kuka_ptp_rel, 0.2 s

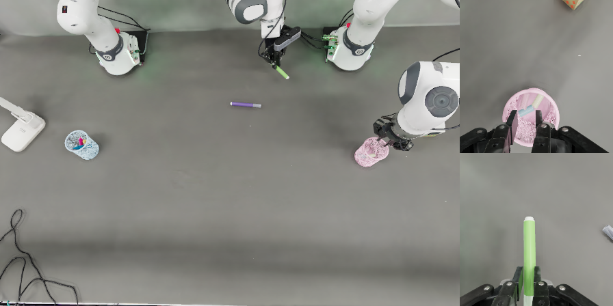R joints 87 38 -1 -99 -25 144 68, 81 188 86, 27 17 -95, 63 -77 5, 14. L joints 47 3 -47 -137 12 131 -144, 460 536 149, -13 12 -98, 71 71 -1, 23. Camera 832 34 1057, -34 -4 -94, -1 100 -4

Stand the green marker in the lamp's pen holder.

R: PTP_REL {A1 -1.98, A2 -2.02, A3 0.50, A4 -1.09, A5 1.41, A6 -2.30, A7 -2.64}
R: GRIP(0.0)
L: GRIP(23.3)
